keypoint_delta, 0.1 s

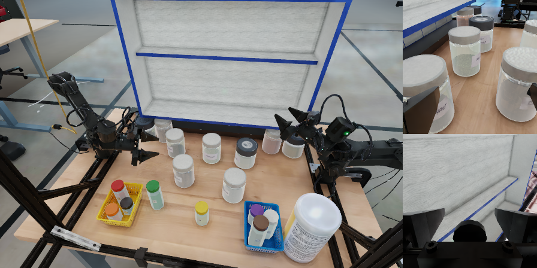R 296 491 672, -58 -21 79, -79 -8 -60, 80. L -190 602 623, 95 27 15, 15 0 -99, 79. Camera 740, -1 66 75, 100 2 0

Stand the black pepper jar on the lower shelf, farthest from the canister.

R500500500500500500500500500 L504505500503508518487509515
